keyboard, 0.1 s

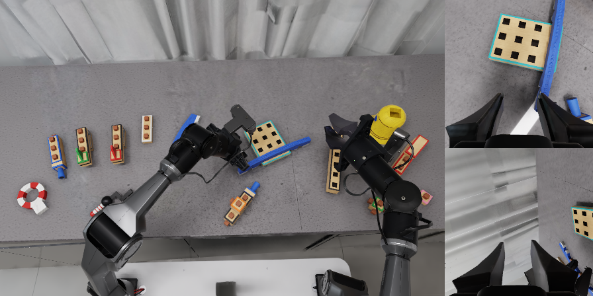R 243 639 360, -38 29 88, -13 92 -36, 31. L 28 803 367, 39 88 28, 60 -1 -80, 42. Camera 888, -2 91 42, 100 2 0

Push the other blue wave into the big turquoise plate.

L> a14 f2 w2 q2
